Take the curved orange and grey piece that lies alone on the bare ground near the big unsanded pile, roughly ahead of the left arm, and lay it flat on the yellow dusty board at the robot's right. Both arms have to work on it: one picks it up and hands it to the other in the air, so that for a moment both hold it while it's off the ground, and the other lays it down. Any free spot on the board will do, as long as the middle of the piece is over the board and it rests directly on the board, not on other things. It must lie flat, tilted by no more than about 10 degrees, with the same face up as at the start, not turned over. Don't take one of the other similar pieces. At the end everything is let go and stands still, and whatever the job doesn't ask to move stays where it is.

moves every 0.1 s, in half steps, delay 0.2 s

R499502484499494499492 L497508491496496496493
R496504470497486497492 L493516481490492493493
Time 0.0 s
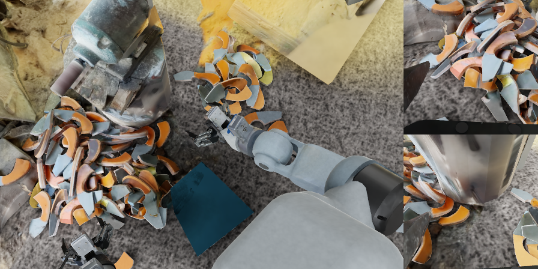C574 R492809349436560548559498581102e618749269 L413808272451558565581501559101e497752146

R494506448496478496487 L486524471485484487488
R493506432496472493491 L485532464481480483491e487518524
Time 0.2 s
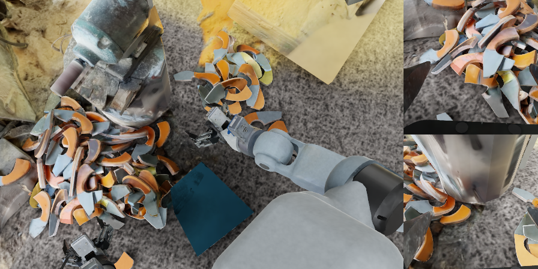C574 R491810346435561545555498583096e620748270 L413811270452562561579501561096e498753147

R491508425496468493488e534466553 L484534466479480481487e421502496
R493506426496468493491e530466560 L482536467479482481491
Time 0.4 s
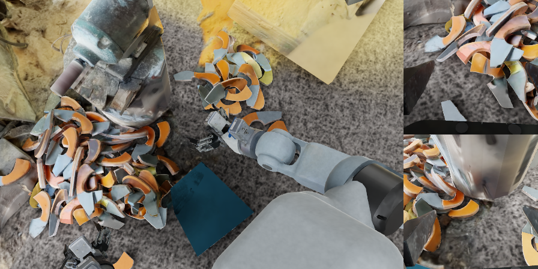C574 R491811339432563537547499588088e623745274 L412815265452570552574500568089e495754148

R493508426496468493487 L484542469479484481487
R490506426497468494491 L486546469479484478491e380480502
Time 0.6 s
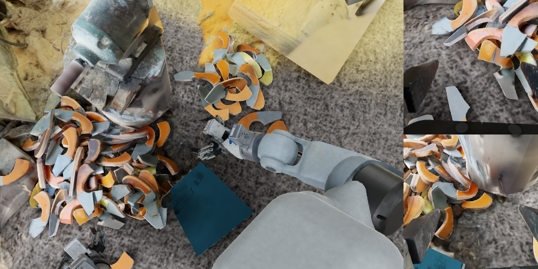C574 R490812332430565529537499593082e626742279 L410819261454577543568499573082e485753148

R491506428499468493491 L486546471479482478491e396486517
R491506428497468491495 L482546473481482480495
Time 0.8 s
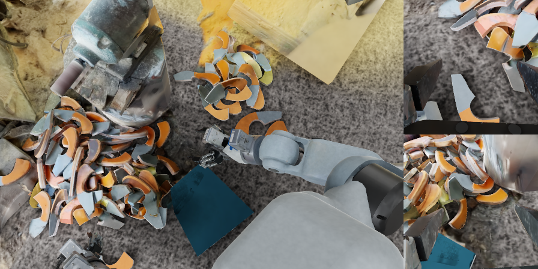C574 R489813324429567520526499597074e627740283 L410824258459584535563499578075e473751147

R491504428499468493500 L488550479482482478500
R490504429499468493500e493486559 L486554474483482477500e440498536
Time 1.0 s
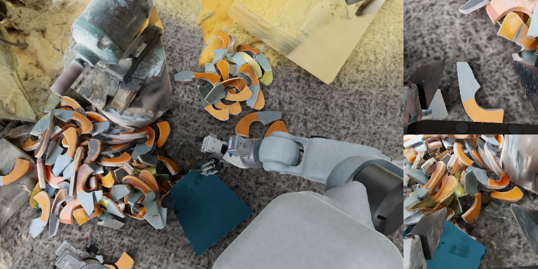C574 R489814317429570510514500599070e628738288 L409829255464590526557499582071e465751150

R491506428499468493500e488490559 L486554480485482476500e443498539
R491504433500470494500 L483550480485482479500
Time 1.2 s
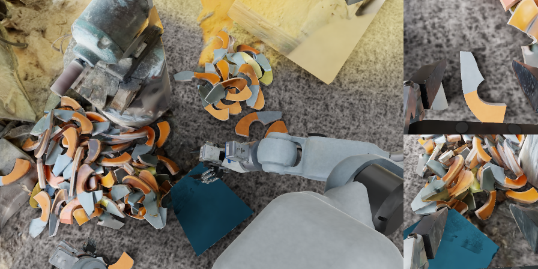C574 R488814310430572502503500600070e627737293 L409834253472594519552499586070e460751154

R494504456500482494500 L489532491490488487500
R495502466501486496500 L494530494495490489500e466494522
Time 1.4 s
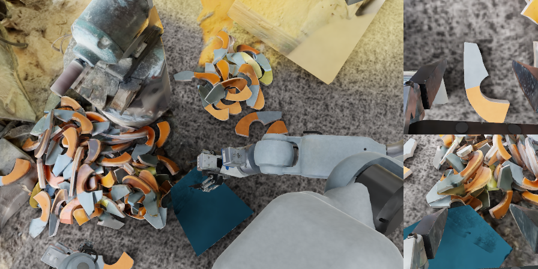C574 R487815303432573495492500600070e626737298 L408839250479597512546499589070e456751157

R495500463500484497500e488498531 L500530497495490486500e457488519
R496502465500484497500e487496532 L490526490492492489500
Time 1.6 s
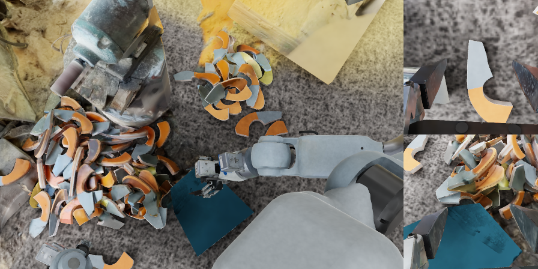C574 R487815300434574492488500599070e625737300 L408842251483598510542498591070e452751160

R496502473500488497500 L494522494494492491500
R498502477500490497500 L497520497496494493500e467486512
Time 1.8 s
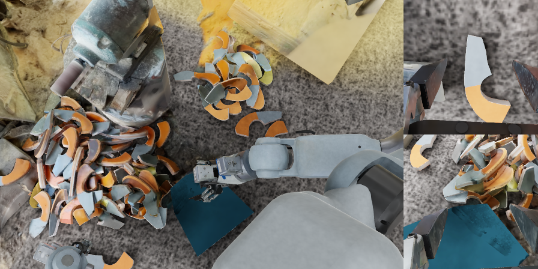C574 R486816296435575488482500598070e623737302 L407845249487599506539499592070e450751162

R497500483501492499500 L499516499497496494500e459478509
R497500486501494499500 L492510494494496497500
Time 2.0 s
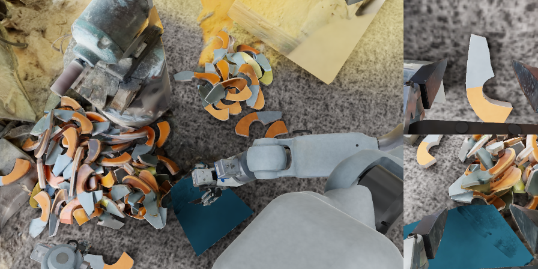C574 R486816294436576486479501598070e622737304 L408847250491599505537498593070e447750164

R499500484500492497500e491496522 L500512497497496494500
R497500483500492497500e488494525 L499514501497496494500e469482511
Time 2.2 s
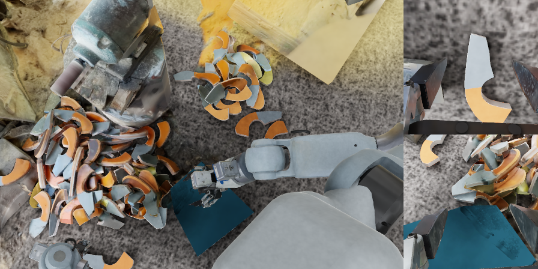C574 R486816292437576485477500597070e622737305 L407848249492600503535500594070e444749165

R497500486501494499500 L500514500497496494500e460476511
R499500490 L493506496
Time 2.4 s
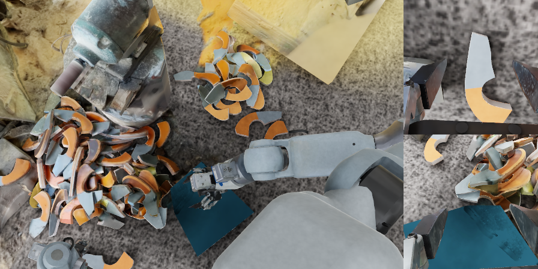C574 R486816291438577483474500597070e621737307 L408850249495600503534499594070e442747166

L497502497
hold
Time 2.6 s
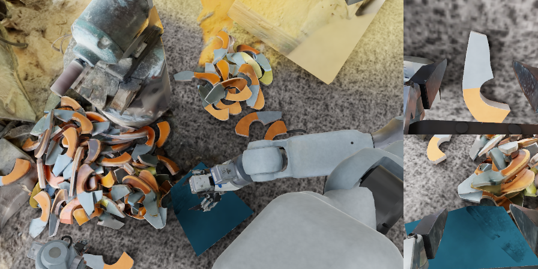C574 R486816289439577482473501596070e620737308 L407850249495600502533500594070e439746166

hold
hold
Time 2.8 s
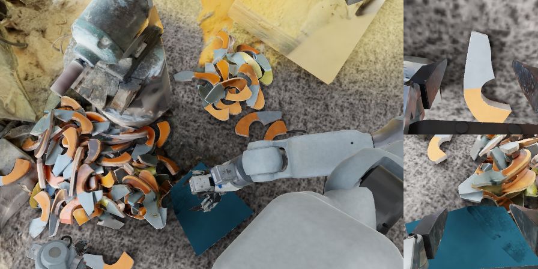C574 R485816289439577482473500596070e620737308 L407850249495600502533500594070e439746167

hold
L500508500
L501518499
L504532499500502500500e481488510
L506538500e476486512
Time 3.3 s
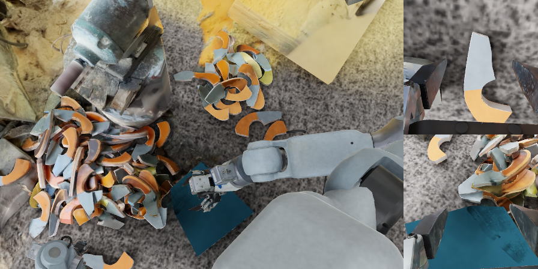C574 R485816289439577482473500596070e620737308 L407852249495600502533500594070e439745167

L500526494
L499522496499504501500
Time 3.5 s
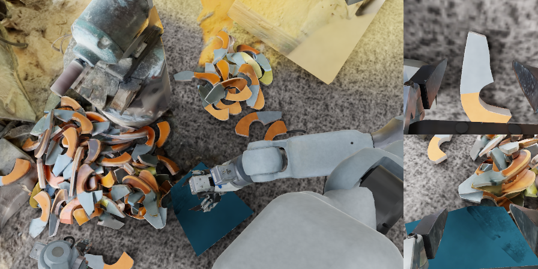C574 R485816289439577482473500596070e620737308 L408856249496600503534499594070e437745168

L500522500
L504520501e481488512
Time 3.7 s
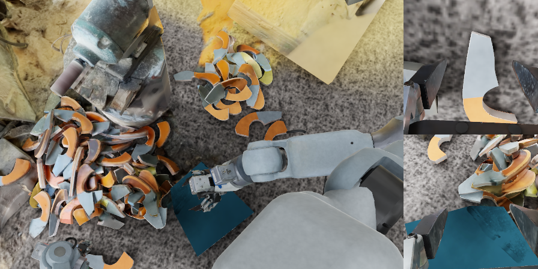C574 R485816289439577482473500596070e620737308 L407858249495600502535500594070e436744169

L501516501e476484512
L494512497
